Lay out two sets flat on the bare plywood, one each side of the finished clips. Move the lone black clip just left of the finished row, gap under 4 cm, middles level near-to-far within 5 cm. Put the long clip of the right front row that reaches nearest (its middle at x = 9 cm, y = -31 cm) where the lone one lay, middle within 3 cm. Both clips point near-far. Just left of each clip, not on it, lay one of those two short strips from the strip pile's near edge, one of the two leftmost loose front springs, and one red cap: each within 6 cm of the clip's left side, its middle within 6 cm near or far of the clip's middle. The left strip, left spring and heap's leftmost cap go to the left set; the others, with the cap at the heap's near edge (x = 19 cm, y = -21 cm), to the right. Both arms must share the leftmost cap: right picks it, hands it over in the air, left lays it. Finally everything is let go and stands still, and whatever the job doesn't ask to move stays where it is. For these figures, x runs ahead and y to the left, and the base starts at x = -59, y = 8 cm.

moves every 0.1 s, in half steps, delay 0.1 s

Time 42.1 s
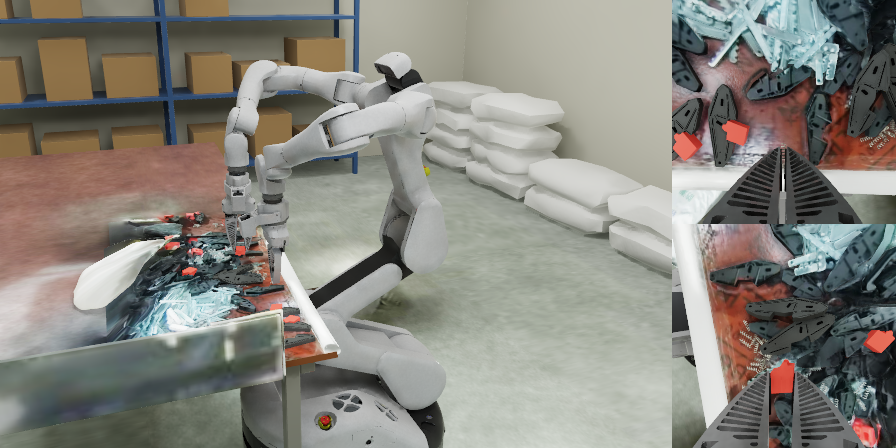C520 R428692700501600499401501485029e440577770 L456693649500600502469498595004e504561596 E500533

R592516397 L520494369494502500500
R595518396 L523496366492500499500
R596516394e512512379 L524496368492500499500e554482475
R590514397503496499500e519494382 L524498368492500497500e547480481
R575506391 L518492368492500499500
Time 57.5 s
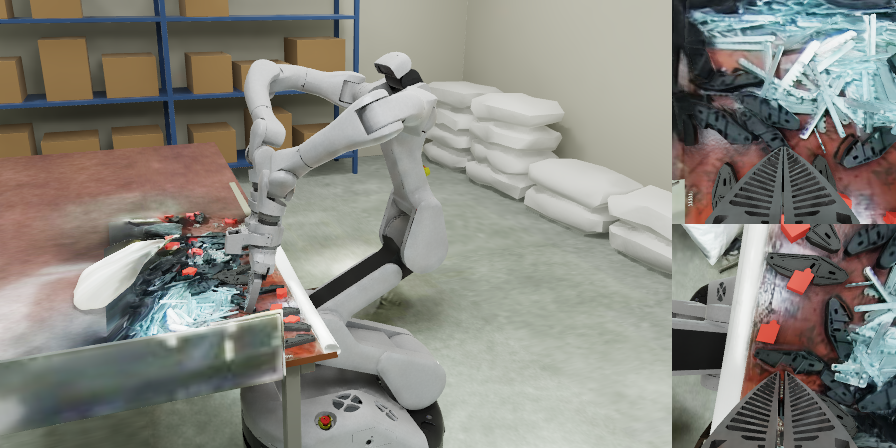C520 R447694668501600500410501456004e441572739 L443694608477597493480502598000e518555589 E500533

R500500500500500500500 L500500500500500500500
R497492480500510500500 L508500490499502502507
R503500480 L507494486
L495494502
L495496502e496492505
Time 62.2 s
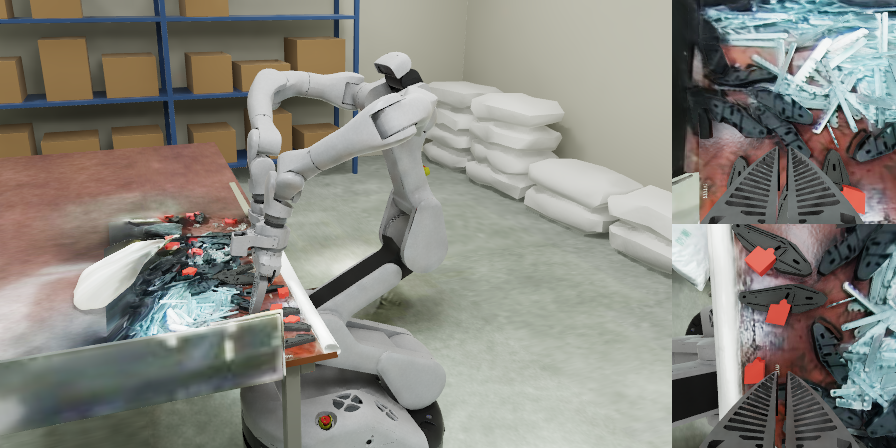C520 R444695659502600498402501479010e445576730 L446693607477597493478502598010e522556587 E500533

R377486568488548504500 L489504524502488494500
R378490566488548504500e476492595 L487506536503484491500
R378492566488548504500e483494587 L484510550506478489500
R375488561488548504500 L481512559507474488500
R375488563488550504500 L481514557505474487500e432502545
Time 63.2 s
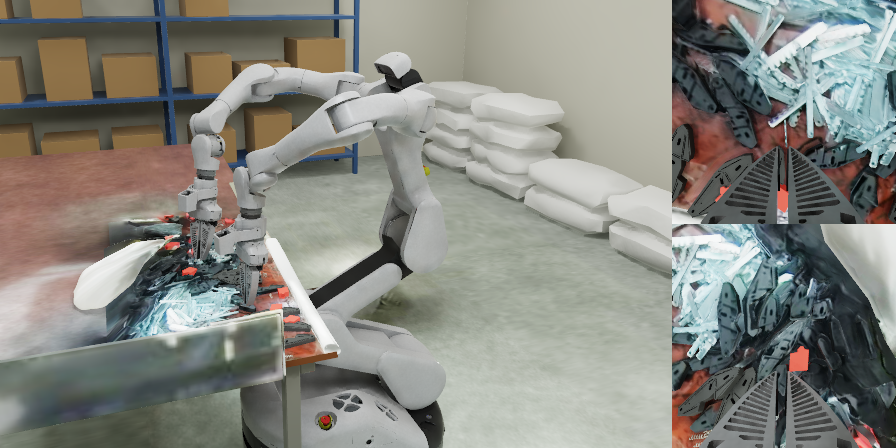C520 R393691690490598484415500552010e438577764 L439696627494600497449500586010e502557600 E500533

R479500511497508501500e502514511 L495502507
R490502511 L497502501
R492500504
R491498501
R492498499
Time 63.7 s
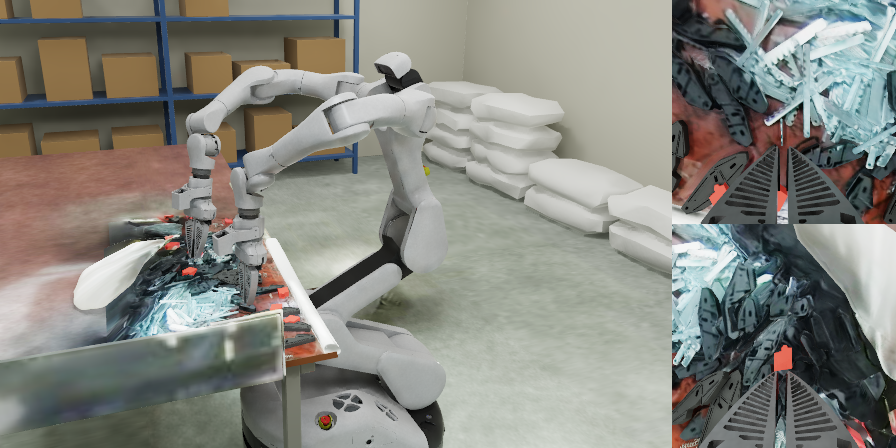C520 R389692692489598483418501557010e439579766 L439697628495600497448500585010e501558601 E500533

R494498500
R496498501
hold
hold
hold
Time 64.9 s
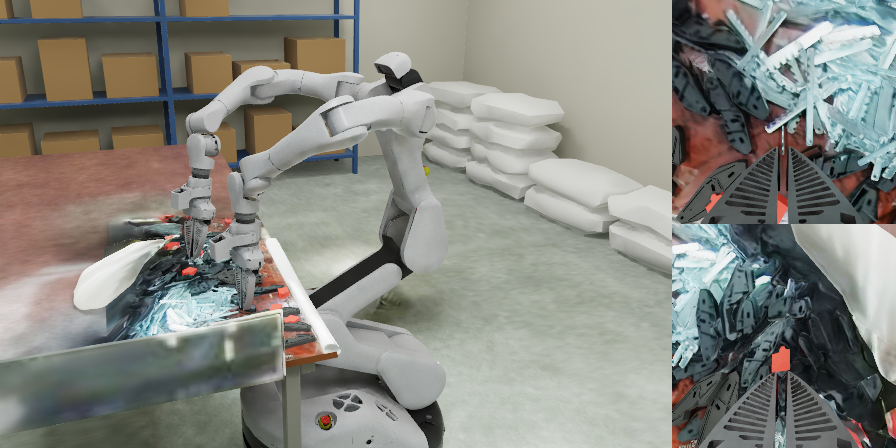C520 R388692692489598484418500557010e439579766 L436701626495600497446500584010e499560602 E500533

L495524496
L496522499
L500518500
L500516500e502516494
L500512500e503514492
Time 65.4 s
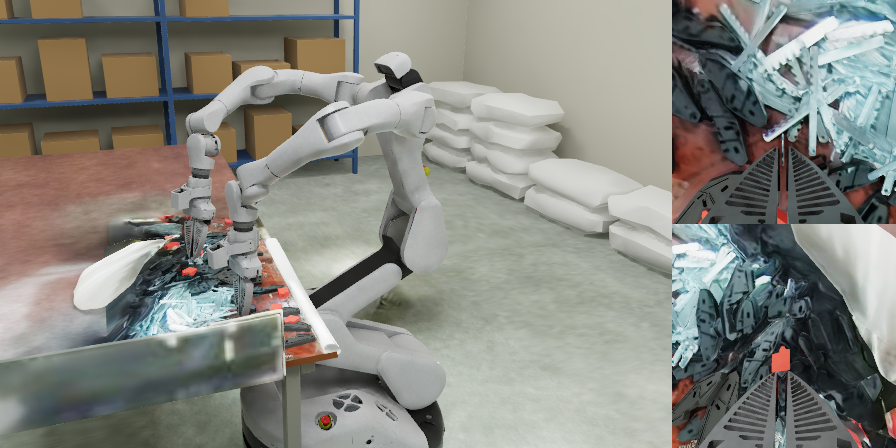C520 R388692692489598484418500557010e439579766 L434705626495600497446500584010e497563603 E500533

L508512496
L503504497
hold
hold
hold
hold
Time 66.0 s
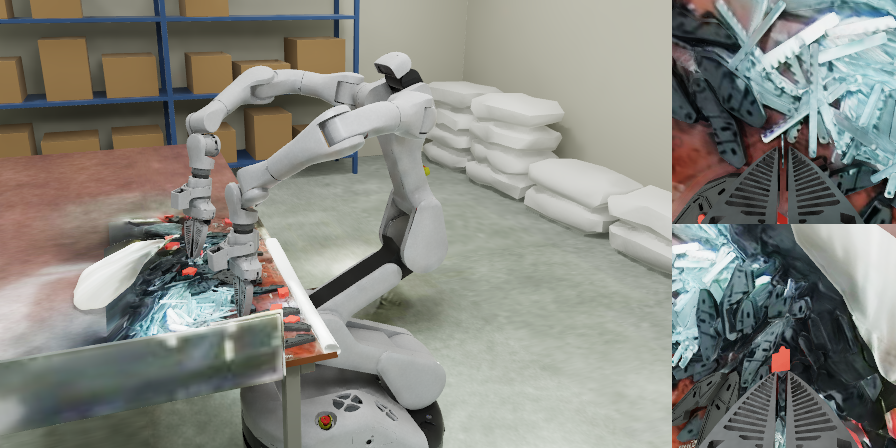C520 R388692692489598484418500557010e439579766 L435706626495600497447500584010e497565603 E500533

hold
hold
L500500500499498502495
L500500500499498502495
L500500500500500500495
hold
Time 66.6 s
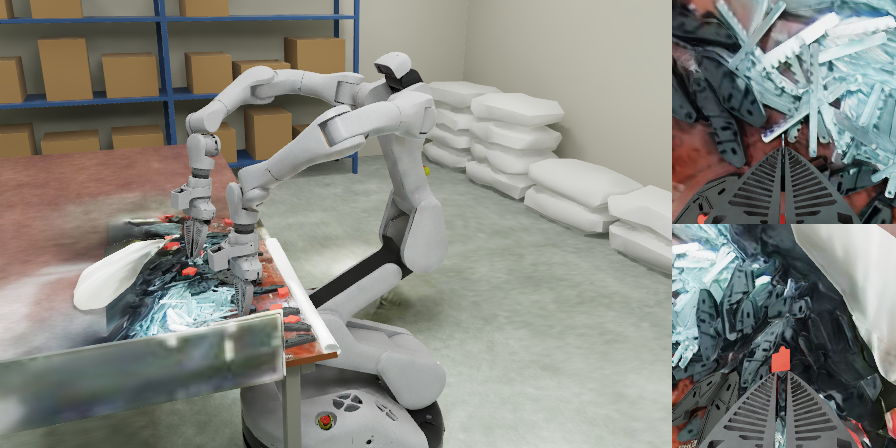C520 R388692692489598484418500557011e439579766 L435706626495600497446500584001e497565602 E500533

hold
hold
L502502501500500500507
hold
hold
hold
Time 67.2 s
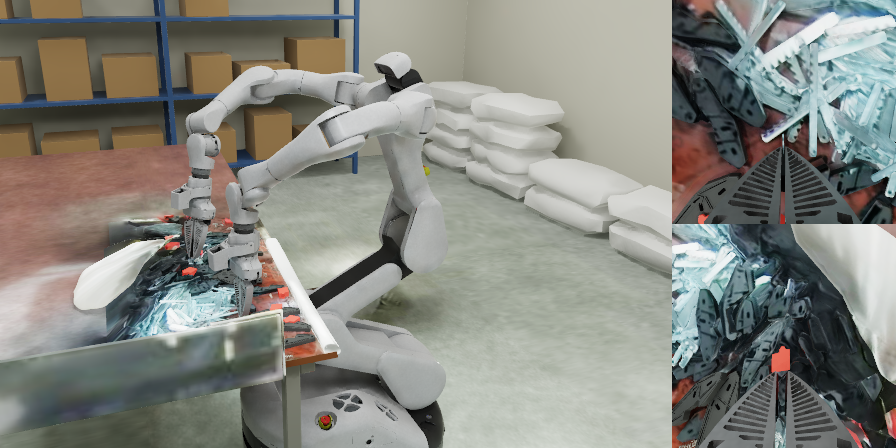C520 R388692692489598484418500557011e439579766 L435706626495600497447500585001e498565602 E500533

hold
L501488498
L502476501
L510450497
L515430495498500499500
L536442454489508494500
L558464417482514491500
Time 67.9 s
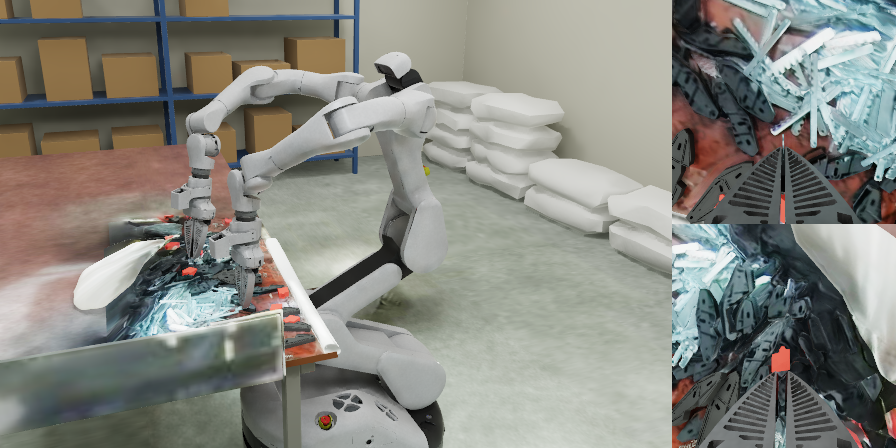C520 R388692692489598484418500557011e439579766 L439695621496600493448504586001e502559599 E500533

L568484397480516491500
L569492393481516489500
L571496392479518488500
L571498394479518488500e522478491
L562506406481516489500e513480498
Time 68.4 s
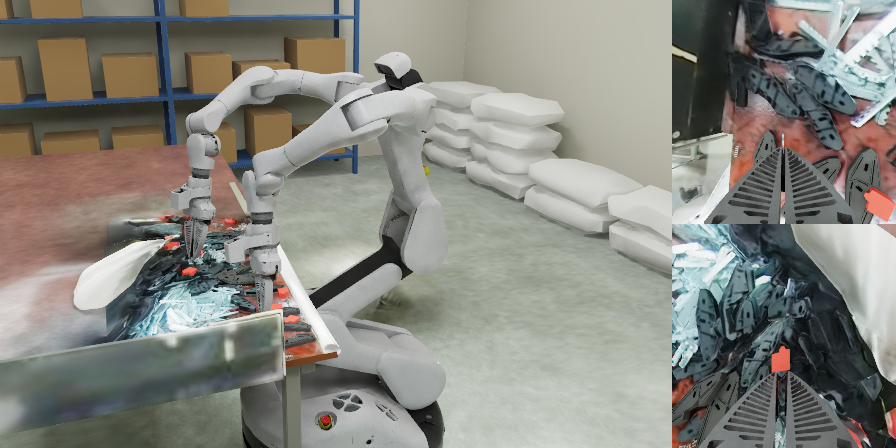C520 R388692692489598484418500557011e439579766 L459695593504596473463526589001e509555595 E500533

L545506418483514494500
L531528452491510497500
L518544479497504497500e476510514
L513544494e463504525
L494528498
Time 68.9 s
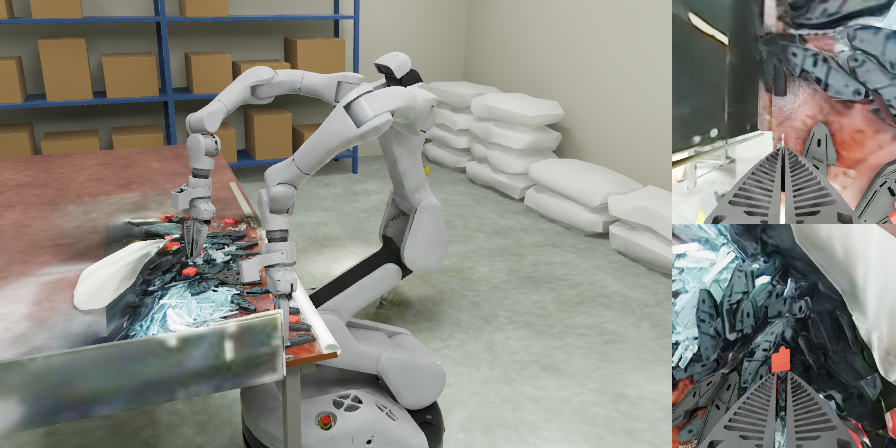C520 R388692692489598484418500557011e439579766 L466702581506593465471535589001e509554595 E500533

L493522502
L501522503
L499516502e477496521
L497510501e476490525
L489500500
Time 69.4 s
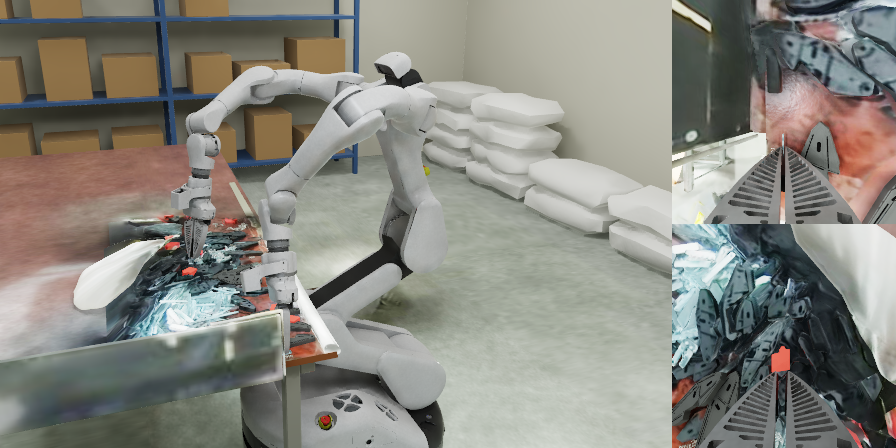C520 R388692692489598484418500557011e439579766 L467707581506593465471535589001e504555598 E500533

L496500501
hold
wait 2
L499498504500500500514
L499496504500500500508
L497484508502500501500
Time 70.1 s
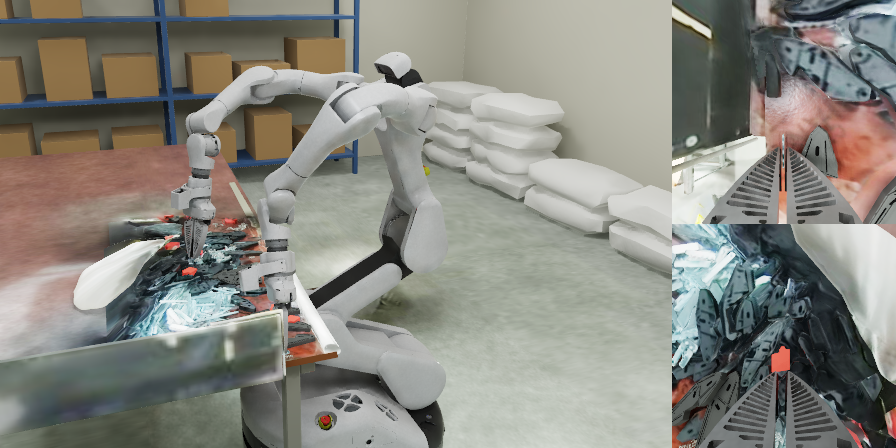C520 R388692692489598484418500557011e439579766 L465706581505593465471535589008e503554600 E500533

L498474510504502501500
L494450523508506503500
L486430538511508504500e536442496
L461446571514508507500
L442470600516508508500
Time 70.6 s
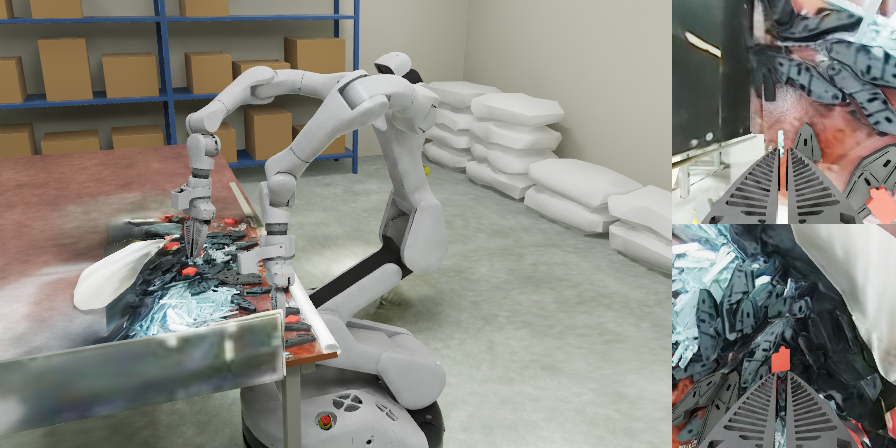C520 R388692692489598484418500557011e439579766 L462696587501595470473529592009e507547600 E500533

L435494615516510508500
L435508613514510507500
L435516613515510505500
L435516613515510505500
L437516613513508505500
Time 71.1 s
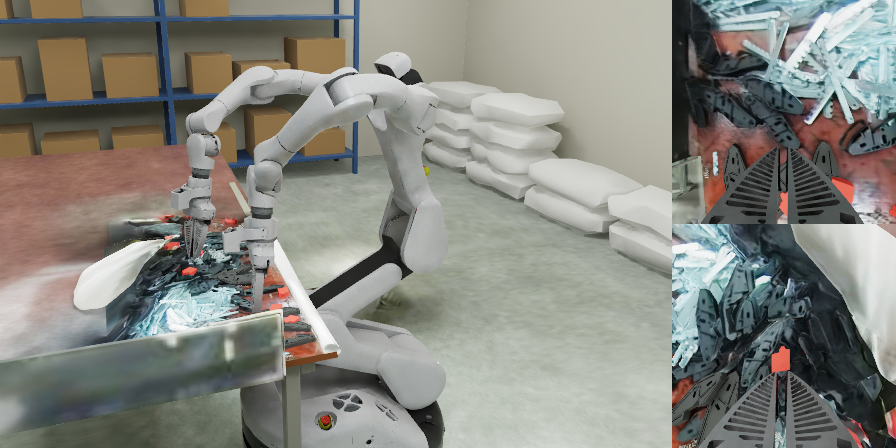C520 R388692692489598484418500557011e439579766 L445694615492598484479514597009e501546606 E500533

L435514615512508507500
L441514604512508507500e467540520
L449514594513508505500e474542514
L472516560508506501500
L482512543504504499500
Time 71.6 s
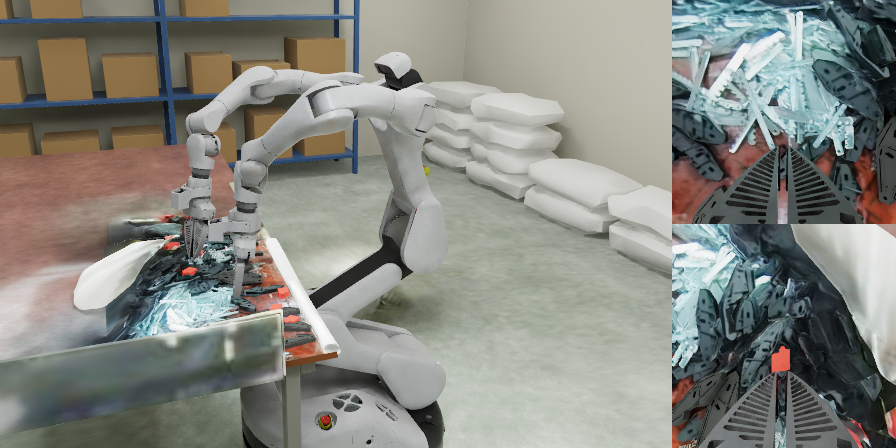C520 R388692692489598484418500557011e439579766 L429696641485599496485502599009e493553612 E500533

L492506523
L500502511
L502500505
L502500505
L502500507
L502500507
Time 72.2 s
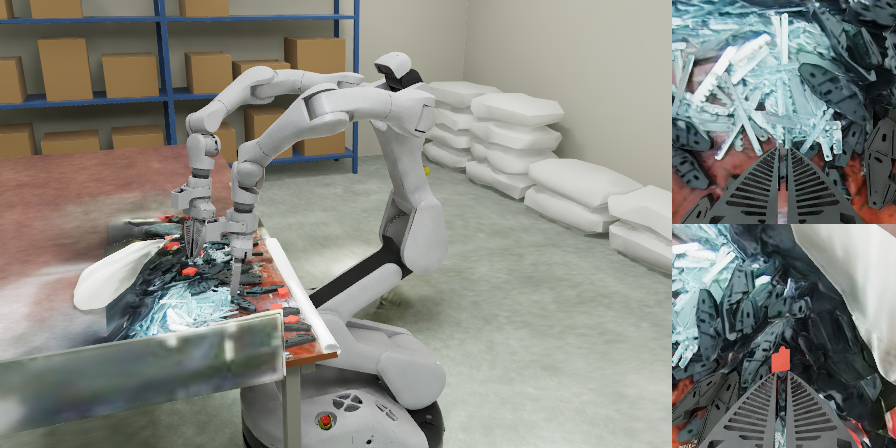C520 R388692692489598484418500557011e439579766 L427697644485599497486501599009e491555614 E500533

L503500503e503506492
Le503506492
L504504495
hold
hold
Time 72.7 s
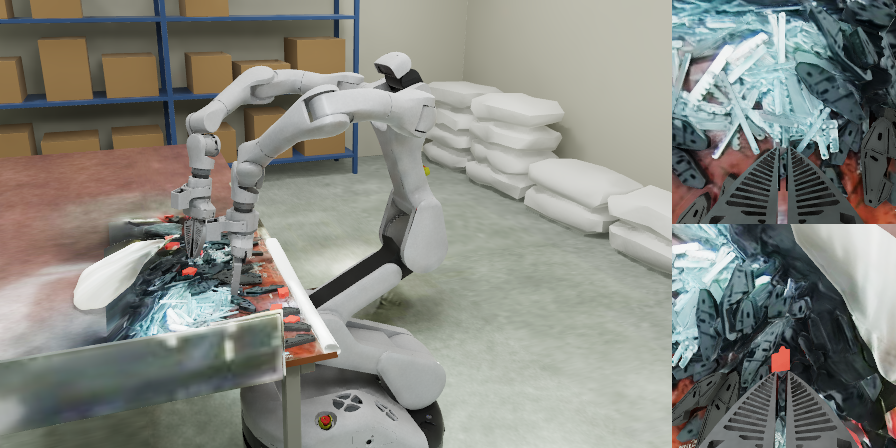C520 R388692692489598484418500557011e439579766 L427697645485599498486500599009e491556614 E500533

R500500500500500500533 L498504499500500500491
R500500500500500500533 L494506498500500500491
R500500500500500500517 L484514498
L477520500
L473524503
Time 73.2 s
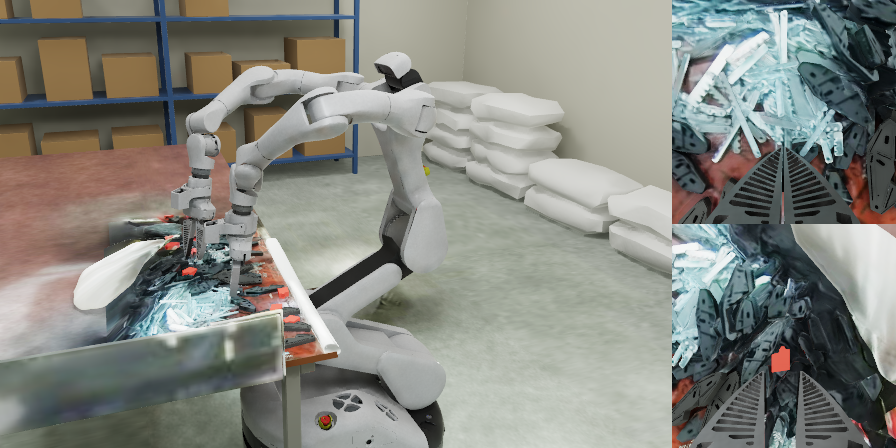C520 R388692692489598484418500557042e439579766 L426700644486599497486501599000e490557615 E500533

L471524502499502502500
L478524503e490532505
L483522505e494530500
L496520499
L498512499
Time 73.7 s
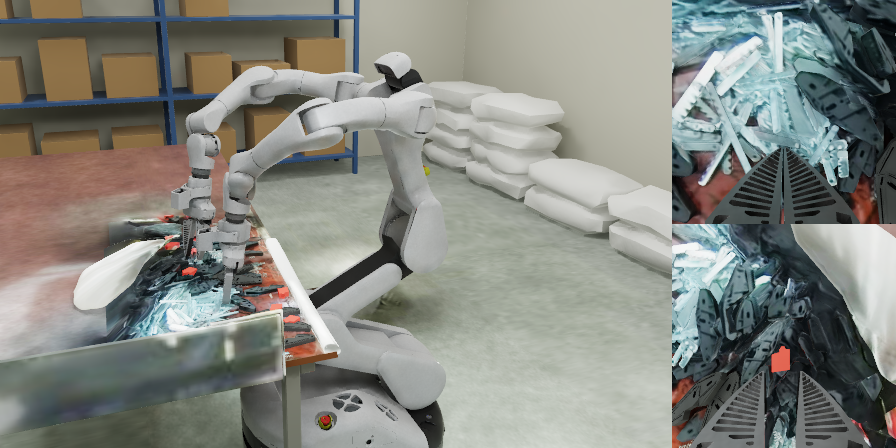C520 R388692692489598484418500557042e439579766 L421706644485599497487501599000e487563617 E500533

L496506501
L495504502
L496504499
L496504494
L498504489
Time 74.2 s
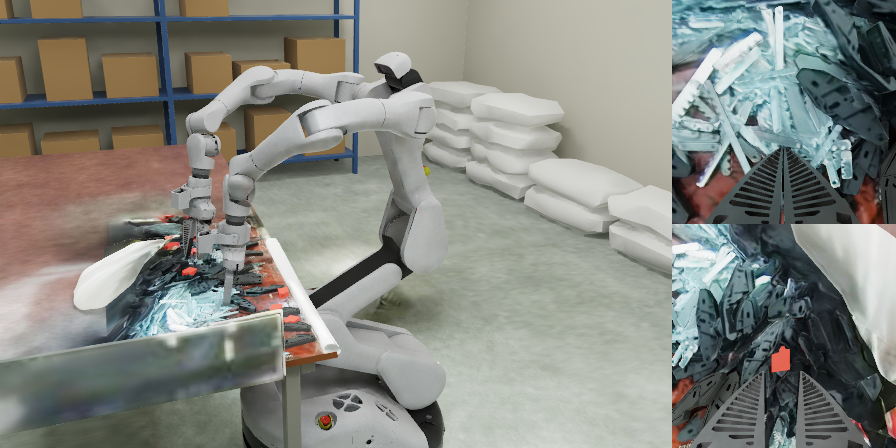C520 R388691692489598484418500557042e439579766 L421706644485599497487501599000e487564617 E500533

L498504482
L499502478
L501502475e508508484
L502502477e507508486
L505500487
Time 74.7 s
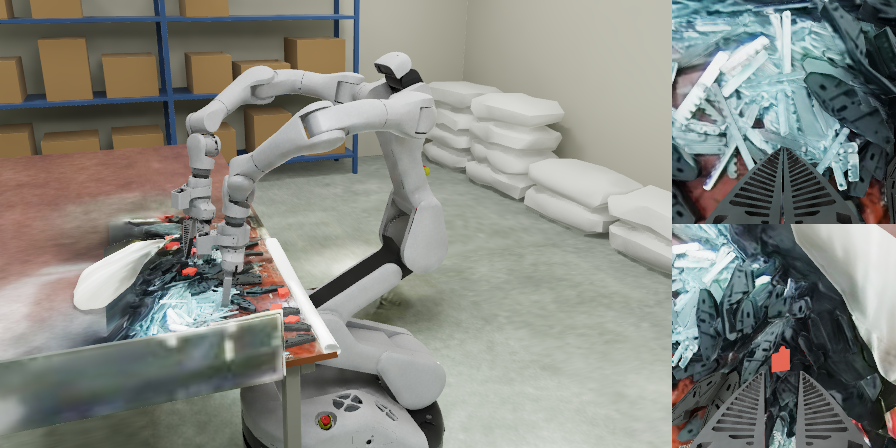C520 R388691692488598484418500557042e439579766 L420706641484599498487500599000e488564615 E500533

L517486494499500504500
L530472500498500510500
L528470504499498515500
L526474503498498516500
L514486503498498510500
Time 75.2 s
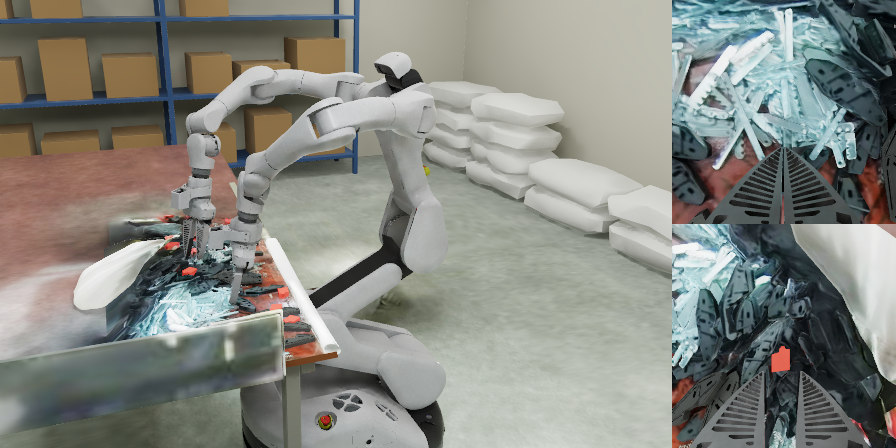C520 R388691692488598484418500557042e439579766 L427702641478598496488501599000e493561608 E500533

L500492500
L494496498
L494498498
L496498499
L494498498
L496498499
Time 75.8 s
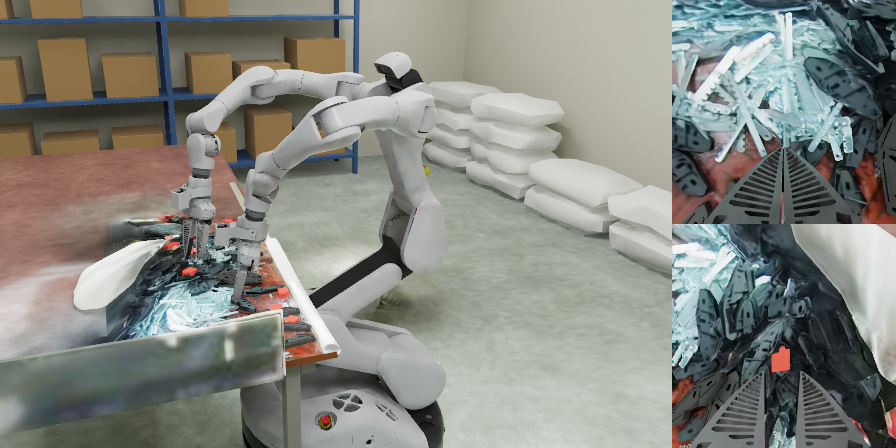C520 R388691692488598484418500557042e439579766 L428701642476597496487501599000e496560605 E500533

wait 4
R497504497 L494500500500500500520
R496506492 L492500499500500500520
R493512485 L485502501500502500514
R493518478499500496500 L482504504
R495524479 L480506503
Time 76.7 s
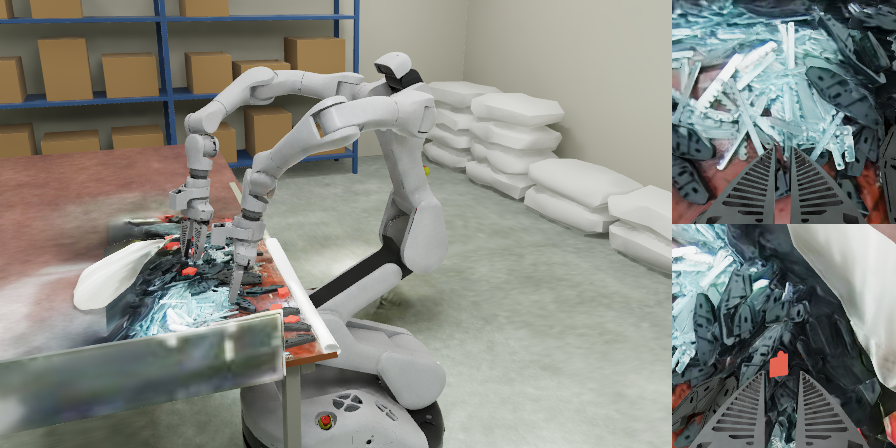C520 R386692691488598484418500557042e439580764 L425701641474597495487502599018e495560606 E500533

R496530482 L480510503
R500532487 L485516505e484504520
R502532490 L493520506e485506518
R502528494 L501520504
R503526499 L503520503
